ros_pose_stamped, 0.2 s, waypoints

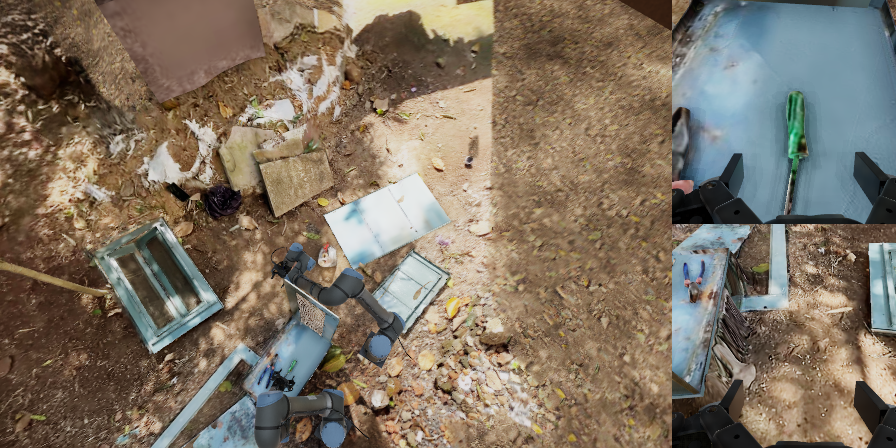R 762 -259 325, 9 76 -64, 99 -13 0, 87. L 405 160 156, 8 -65 -75, -100 -8 -4, 87. Camera 129 15 2518, 22 -35 -91, -85 -53 0
right_pose: {position: {x: 0.7620, y: -0.2586, z: 0.3252}, orientation: {x: -0.680, y: -0.598, z: -0.316, w: 0.281}}
right_gripper: {position: 0.0871}
left_pose: {position: {x: 0.4047, y: 0.1599, z: 0.1556}, orientation: {x: 0.682, y: -0.641, z: 0.270, w: 0.225}}
left_gripper: {position: 0.0870}

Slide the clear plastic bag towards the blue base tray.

right_pose: {position: {x: 0.7622, y: -0.2587, z: 0.3250}, orientation: {x: -0.682, y: -0.598, z: -0.315, w: 0.280}}
right_gripper: {position: 0.0876}
left_pose: {position: {x: 0.4037, y: 0.1684, z: 0.1743}, orientation: {x: 0.682, y: -0.641, z: 0.272, w: 0.222}}
left_gripper: {position: 0.0876}
